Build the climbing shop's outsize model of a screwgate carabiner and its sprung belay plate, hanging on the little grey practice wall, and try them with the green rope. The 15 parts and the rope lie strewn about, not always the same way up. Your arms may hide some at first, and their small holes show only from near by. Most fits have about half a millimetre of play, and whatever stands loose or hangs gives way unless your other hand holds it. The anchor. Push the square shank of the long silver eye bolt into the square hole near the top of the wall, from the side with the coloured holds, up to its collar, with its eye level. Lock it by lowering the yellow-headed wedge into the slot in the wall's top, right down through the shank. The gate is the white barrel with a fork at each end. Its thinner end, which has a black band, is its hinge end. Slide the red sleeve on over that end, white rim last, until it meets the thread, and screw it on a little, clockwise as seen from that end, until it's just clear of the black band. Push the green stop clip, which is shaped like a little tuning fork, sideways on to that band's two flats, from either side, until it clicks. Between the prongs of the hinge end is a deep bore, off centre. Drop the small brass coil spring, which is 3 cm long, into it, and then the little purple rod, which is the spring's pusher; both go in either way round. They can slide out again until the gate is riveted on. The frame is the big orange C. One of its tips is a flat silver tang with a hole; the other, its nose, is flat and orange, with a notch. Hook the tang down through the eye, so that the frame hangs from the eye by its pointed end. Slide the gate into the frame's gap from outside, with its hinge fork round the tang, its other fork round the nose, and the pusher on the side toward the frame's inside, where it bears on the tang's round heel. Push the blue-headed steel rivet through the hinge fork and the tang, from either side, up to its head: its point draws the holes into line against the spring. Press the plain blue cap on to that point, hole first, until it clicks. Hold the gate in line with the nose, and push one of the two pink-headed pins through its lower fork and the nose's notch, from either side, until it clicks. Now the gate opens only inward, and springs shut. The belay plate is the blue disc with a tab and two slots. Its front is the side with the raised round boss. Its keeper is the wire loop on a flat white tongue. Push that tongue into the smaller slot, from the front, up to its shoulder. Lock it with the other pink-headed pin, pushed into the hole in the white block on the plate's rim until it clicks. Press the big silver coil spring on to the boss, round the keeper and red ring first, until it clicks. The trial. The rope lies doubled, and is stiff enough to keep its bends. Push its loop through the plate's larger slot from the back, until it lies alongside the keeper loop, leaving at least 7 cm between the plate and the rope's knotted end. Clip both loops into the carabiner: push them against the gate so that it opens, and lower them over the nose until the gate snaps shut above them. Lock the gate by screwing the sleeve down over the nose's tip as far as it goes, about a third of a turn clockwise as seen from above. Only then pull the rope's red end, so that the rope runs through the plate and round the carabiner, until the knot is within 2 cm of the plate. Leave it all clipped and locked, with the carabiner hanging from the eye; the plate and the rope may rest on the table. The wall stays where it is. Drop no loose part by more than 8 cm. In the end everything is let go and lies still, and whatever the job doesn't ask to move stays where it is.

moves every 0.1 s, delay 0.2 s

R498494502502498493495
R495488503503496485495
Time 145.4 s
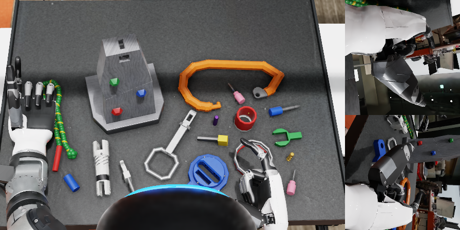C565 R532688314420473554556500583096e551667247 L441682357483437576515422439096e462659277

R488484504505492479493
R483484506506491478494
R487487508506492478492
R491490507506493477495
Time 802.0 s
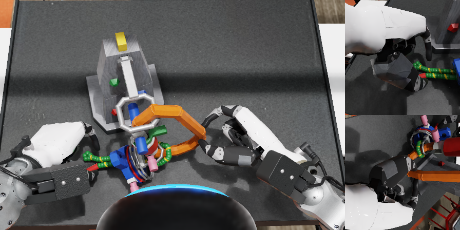C565 R521683326406534511510495599017e580645263 L475701321552585499498500400037e432641261

L499499504502501503500
L501497505
L501496505
L501497505
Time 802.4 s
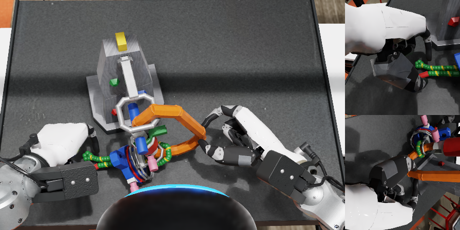C565 R521683326406534511510495599017e580645263 L475702321548588498498499400037e433642263

L501496505
L500496505
L500496505
L500496505
L500497505
L500497505
L500497504
L501497504
L501497504
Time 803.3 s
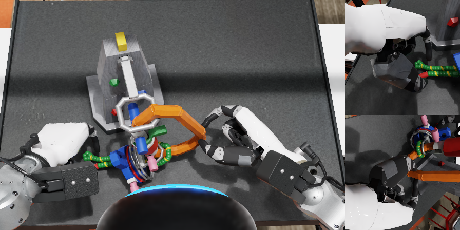C565 R521683326406534511510495599017e580645263 L475702321548588498497499400037e433642263

L501497504
L500497504
L501497504
L501497504
L501497504
L501497504
L501497504
L501497504
L501497504
L500498503
L500498502
L500498502
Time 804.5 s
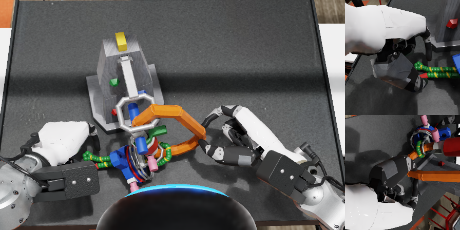C565 R521683326406534511510495599017e580645263 L475702322547588499497500400037e433642263

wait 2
L502502500
L504505500
L505507500
L503509499501500501500
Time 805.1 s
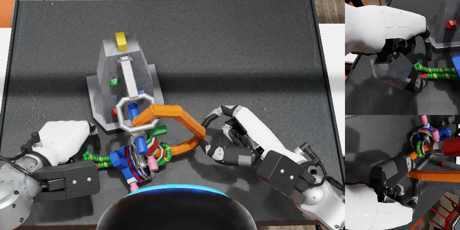C565 R521683326406534511510495599017e580645263 L476702322548588500496501400037e433643263

L501508499
L501509499
L501509498
L500507499
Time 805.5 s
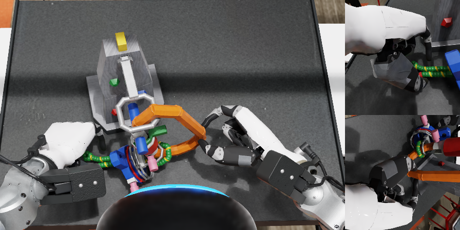C565 R521683326406534511510495599017e580645263 L477704322547588501496503400037e434644264

L499504499
L499503499
L499502499
L499502499
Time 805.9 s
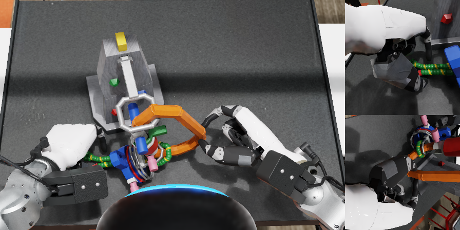C565 R521683326406534511510495599017e580645263 L478705322547588501496503400037e435645264

L500502499
L500502499
L499502499
L499502499
L499502499
L499502499
L499502499
L499502499
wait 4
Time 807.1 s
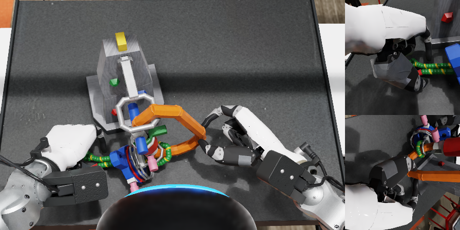C565 R521683326406534511510495599017e580645263 L477706322547588500496502400037e435645264

L500500499500500500495
L500500499500500500495
L500500500500500500489
L500499500500500500489
L501500500500500500489
L500500500500500500490
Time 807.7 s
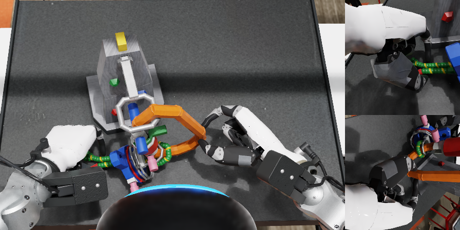C565 R521683326406534511510495599017e580645263 L477706322547588500497502400021e435645264

L500500500500500500492
L500499500500500500493
L500499500500500500495
L500499500500500500505
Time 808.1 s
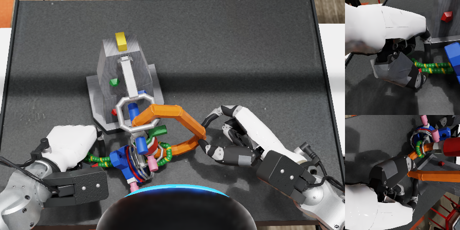C565 R521683326406534511510495599017e580645263 L478706322547588500497502400018e435645264

hold
hold
hold
hold
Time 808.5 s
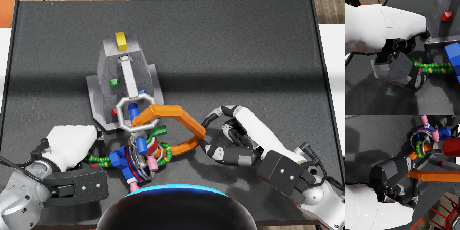C565 R521683326406534511510495599017e580645263 L477706322547588500497502400018e435645264

L498500500
L497500500
L496500500
L495501500
L494501500
L494501500
L493501500
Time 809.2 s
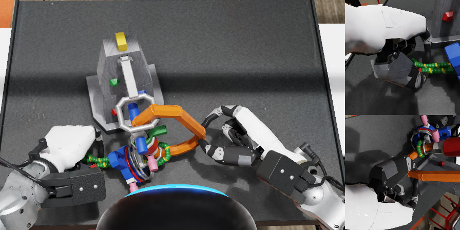C565 R521683326406534511510495599017e580645263 L477706321547588500495502400018e435645263

L492501501
L493501501
L494501501
L494502501
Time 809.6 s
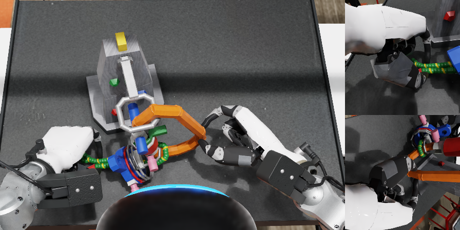C565 R521683326406534511510495599017e580645263 L476706321548588500495503400018e434644263

L494502501
L494501501
L494501501
L494502501
L494502501
L494502501
L495502501
L494502501
L494502501
L495502501
L494502501
L494502501
L494502501
L495502501
L495502501
L495502501
L495502501
L495502501
L495501501
L495502501
L495502501
L495502501
L495502501499498501521
L495502501499498501521
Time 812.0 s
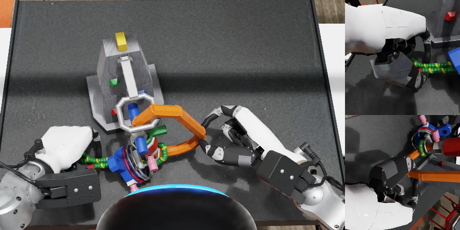C565 R521683326406534511510495599017e580645263 L476706321548588500495503400018e434644263

L495501501499498501510
L500500500
hold
hold
